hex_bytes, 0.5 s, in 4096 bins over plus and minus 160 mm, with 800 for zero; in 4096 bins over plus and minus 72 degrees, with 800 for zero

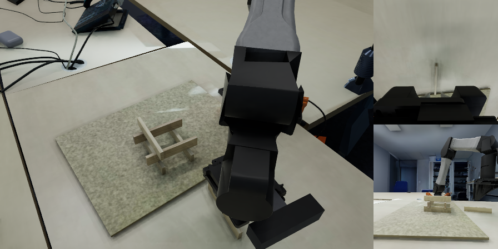R 59 427 294, 1 100 5, -90 3 -43, 29. Camera 496, -1 68 73, 100 1 0

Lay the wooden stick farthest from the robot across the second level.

7F480C82A7FB7FC805991
